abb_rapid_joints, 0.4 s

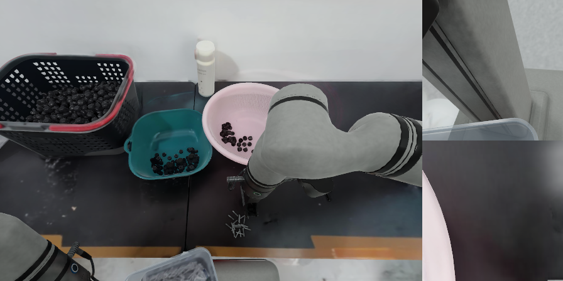R joints 53 119 -133 -82 -137 -91 341, 236 -38 25, 0 0 -100, -100 -6 0, 0. L joints 9 -101 105 105 116 109 -33, 14 189 57, -46 -41 -79, -30 91 -29, 3. Camera 127 46 499, 53 0 -85, 0 -100 0
T_ROB_R: MoveAbsJ [53.1,118.7,-132.5,-81.5,-136.7,-91.4,340.8], vmax, fine, tool0;
T_ROB_R: g_MoveTo 0.0;
T_ROB_L: MoveAbsJ [8.8,-100.9,105.2,104.8,116.2,108.9,-32.6], vmax, fine, tool0;
T_ROB_L: g_MoveTo 3.0;

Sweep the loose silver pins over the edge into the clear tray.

T_ROB_R: MoveAbsJ [53.2,119.9,-133.5,-80.8,-137.3,-90.7,346.3], vmax, fine, tool0;
T_ROB_L: MoveAbsJ [-2.2,-112.5,120.2,81.0,127.9,95.5,-24.0], vmax, fine, tool0;
T_ROB_L: g_MoveTo 0.0;
